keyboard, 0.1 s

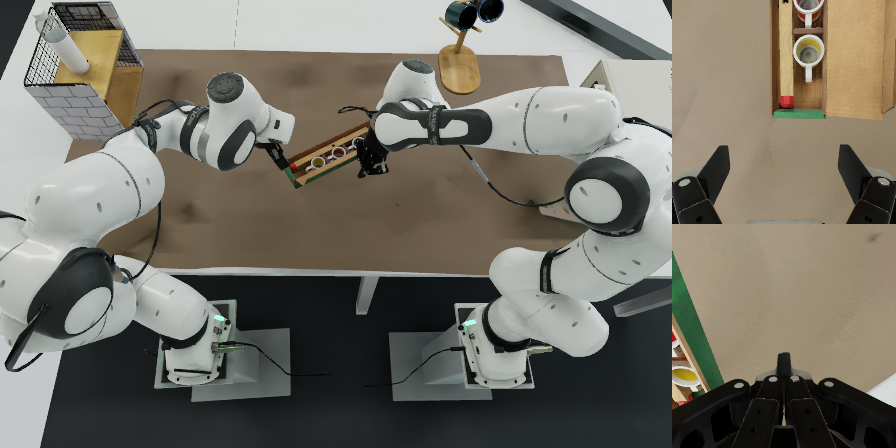R 73 980 582, -29 93 -21, 48 -5 -88, 0. L -155 918 616, 14 96 24, 49 14 -86, 85. Camera 1079, 0 92 40, 100 0 0

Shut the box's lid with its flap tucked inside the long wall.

L> d1 w1 x1
